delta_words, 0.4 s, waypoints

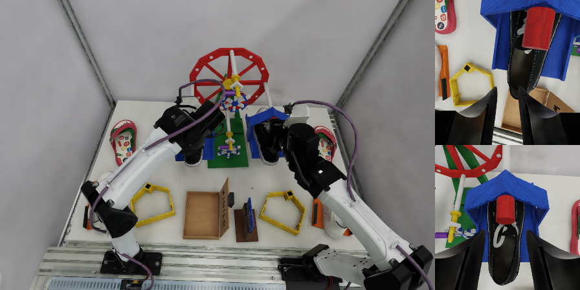R 215 615 484, -6 26 96, 100 0 6, 51. L -85 639 439, -22 74 63, 97 12 20, 24. Camera 931, 2 82 57, 100 -3 0

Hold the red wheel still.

R up 2 away 1 tipaway 0 close 1 L right 0 tipaway 0 close 1
